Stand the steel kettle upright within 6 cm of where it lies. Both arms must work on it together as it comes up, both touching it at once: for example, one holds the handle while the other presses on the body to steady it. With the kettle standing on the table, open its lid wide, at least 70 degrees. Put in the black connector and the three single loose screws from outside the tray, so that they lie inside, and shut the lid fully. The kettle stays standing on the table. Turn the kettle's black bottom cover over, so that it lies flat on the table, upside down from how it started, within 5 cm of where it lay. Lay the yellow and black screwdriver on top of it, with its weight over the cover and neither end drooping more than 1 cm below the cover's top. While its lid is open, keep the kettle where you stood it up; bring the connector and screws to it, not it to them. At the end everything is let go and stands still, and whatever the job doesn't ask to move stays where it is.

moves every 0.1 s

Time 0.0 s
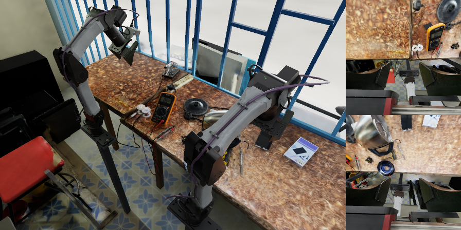C544 R576638371529589536577500436087 L442636491532588536574501432087

L513504486501507499460
L525508472501514498460
L542511452502523497464
L550508441505528494486
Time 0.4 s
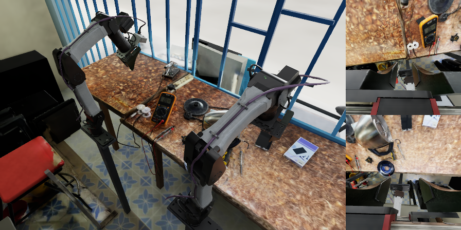C544 R576638371529589536577500436087 L451642481537589528560500420039

L555507436506530492492
L556508438506530491500
L558509441505529491500
L560510442505528491500
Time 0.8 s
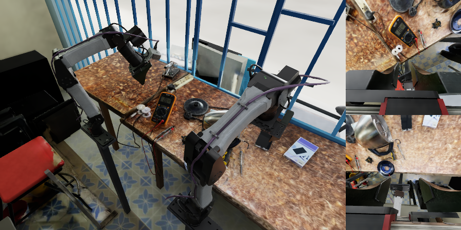C544 R576638371529589536577500436087 L469647458549586513525500403035

L560510442505528490500
L562511442505529491500
L564514442504529492500
L565515441504530492500
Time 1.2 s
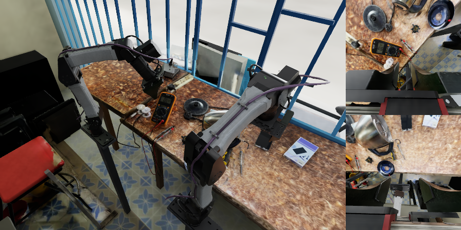C544 R576638371529589536577500436087 L486652436555583498492502400035

L564515439504532491500
L564511436504533490500
L560510431503532488500
L557509426501530487500
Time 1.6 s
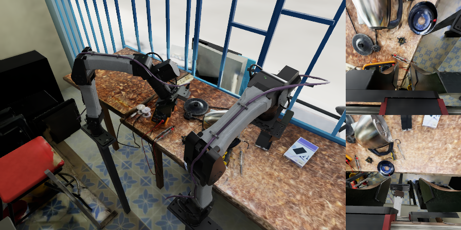C544 R576638371529589536577500436087 L503663416553583484462506408035

L548513422500527488500
L544516420500524489500
L540519419500522490500
L539520419499520491500
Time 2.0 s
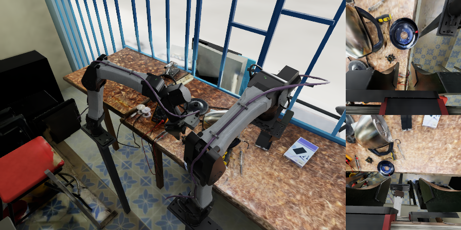C544 R576638371529589536577500436087 L513673391551582472441509420035

L536524428499518491500
L533528438499515491500
L524531459499511492500
L519532474498507493500
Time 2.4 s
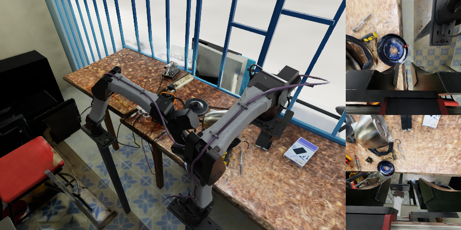C544 R576638371529589536577500436087 L520686374549580466431511428035

L515531486498505493500
L510537491498504495500
L507528492499504496500
L507516493499503497500
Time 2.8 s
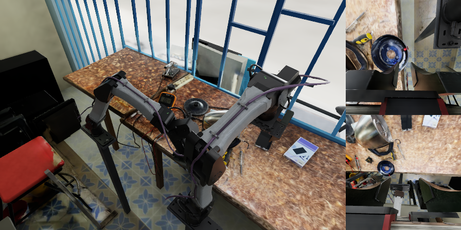C544 R576638371529589536577500436087 L521696374550579465431512429035

L507503493498503496500
L506499493499503496500
L504501494499503497500
L502502495500503498500
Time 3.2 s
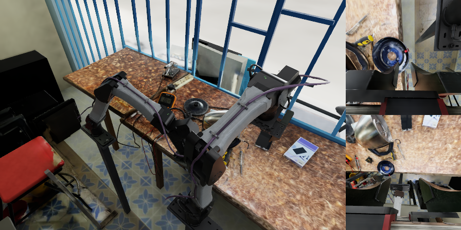C544 R576638371529589536577500436087 L523696373552578464431513428035

L501503495500503499500
L501503496500503499500
L501503496500503499500
L501503496500503499500
L501503496500503499500
L501503496500503499500
L500503496500503499500
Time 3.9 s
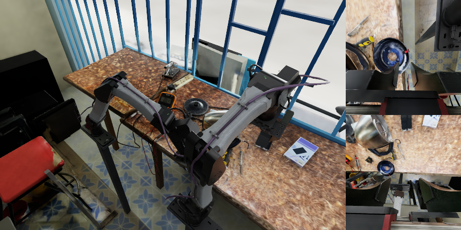C544 R576638371529589536577500436087 L523695373553577464431514429035

L499504496
L498504497
L498504497
L498503497
L498504497
L498503497
L498504497
L498504497
L498504497
L498504497
L498504497
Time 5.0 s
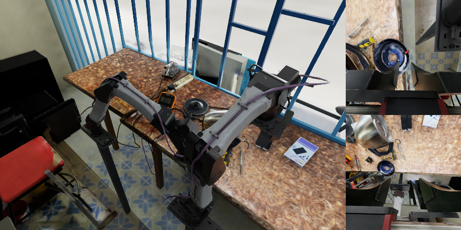C544 R576638371529589536577500436087 L523696372553577463430514430035

L498503497
L498502498
hold
hold
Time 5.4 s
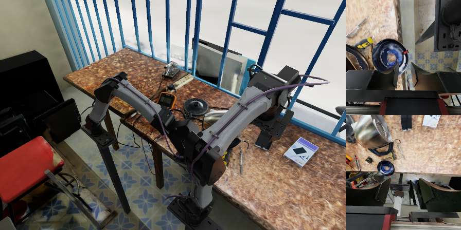C544 R576638371529589536577500436087 L523696372552577463430514430035

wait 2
L500509500500503500500
L500517501500506500500
L500523501500507501500
L501525502500506501500
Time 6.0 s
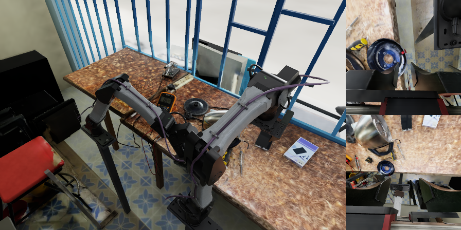C544 R576638371529589536577500436087 L522702371548578460426513435035

L502520502499504500500
L503516503
L505512503
L506512504
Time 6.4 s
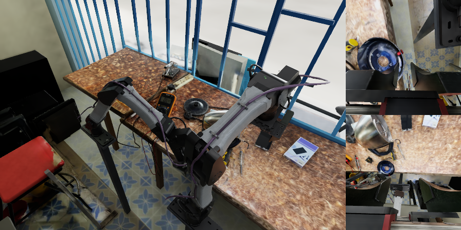C544 R576638371529589536577500436087 L521708370547578458423512437035

L505507502499500498500
L504503500
L504499500
L504498501
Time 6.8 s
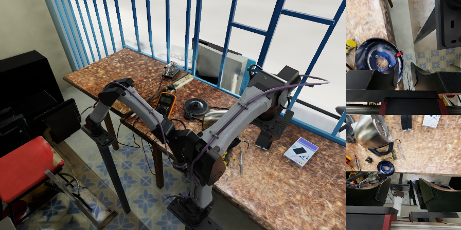C544 R576638371529589536577500436087 L521709370547577458423513437035

L503498503
L503499503
L503499503
L503499503
L503499503
L503499503
L503499504
L502499503
L502499501
L502499501
L502499501
L502499501
L502499502
L502499501
L502499501
L502499501
L502498501
L502498501
L502498501
L502498501
L502498501
L502498501
L502498501
R500500500500500500493 L501499500500500500465
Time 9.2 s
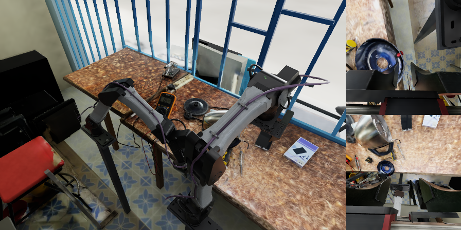C544 R577638371529589536577500436086 L521709370548577458423513437026

R500500500500500500493 L500499500500500500465
L499500500500500500484
L496503500500499502492
L496503501500499502492
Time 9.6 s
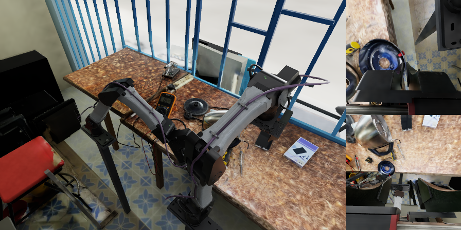C544 R577638371529589536577500436081 L522709370549576457423514438008

L496503501500499502492
L494492499
L492481498
L488464497
L485448496499499503492
L484432501492495504492
L484419504485491503492
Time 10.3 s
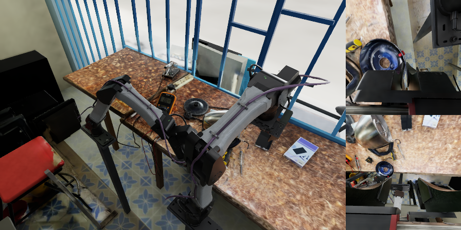C544 R577638371529589536577500436081 L520701370546578457423510436008

R493503503505496498500 L484421510477487504493
R485506507510492495500 L486430517472484507493
R474509512518487492500 L484443523469482510493
R468502518526482487500 L481454523468482512493
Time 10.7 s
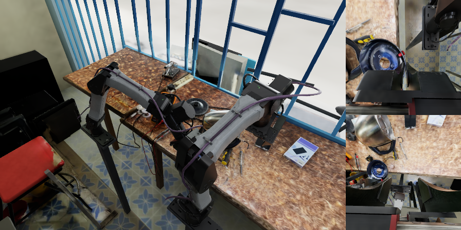C544 R571644371528586542580504440081 L518683377550568447435489425008

R466498524531479484500 L481454517466483511493
R468497529532477483500 L485447512465484508493
R470498532532476484500 L488440511464484506493
R471498533532476484500 L489437512464483505493
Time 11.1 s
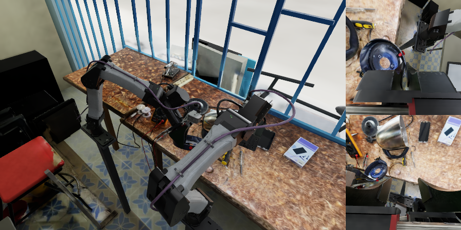C544 R559649375528568568590507456081 L514675385554558439454459421008

R470496532533476483500 L489438513464483505493
R468493531533475482500 L488440514464484505493
R466490530534475482500 L489443517464484504493
R465489529534475482500 L489445521464484504493
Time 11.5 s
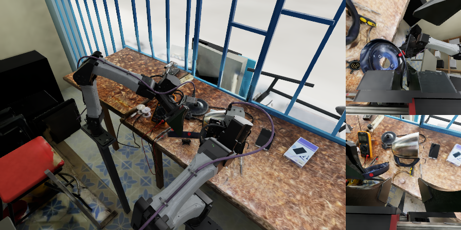C544 R549655381518543588597504478081 L512664393563542435475432431008

R464489528534476483500 L490447524464484504493
R463488526534477484500 L490447527464484504493
R462485524535477484500 L490447527465484503493
R462485522535478484500 L489448528465484503493
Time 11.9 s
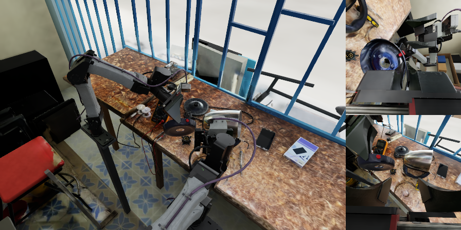C544 R538660388501516599600495500081 L510656404573528438494412454008

R462482526529478488500 L489448528465485503493
R462477531524477491500 L489448529465485503493
R470472534515480496500 L489449530466484503493
R478476534506484499500 L488450531466484503493
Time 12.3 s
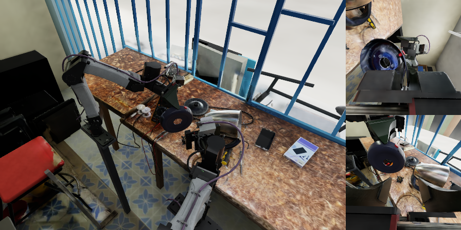C544 R527662397479504598597491521081 L509647415583516446508402484008

R482476532501487501500 L489459520475489500493
R483466532501487502500 L492468509485494498493
R488465522504491500500 L494477501492497497493
R492473511505494500500 L494481499495498496493
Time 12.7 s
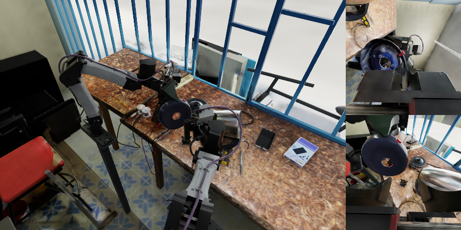C544 R523660406470510595595496530081 L508643419586510450512401500008

R493481502506496499500 L494482499497498495493
R494480501506497499500 L494484499498498495493
R494481501506497499500 L494485499499498495493
R494481501506497499500 L494486499499498496493
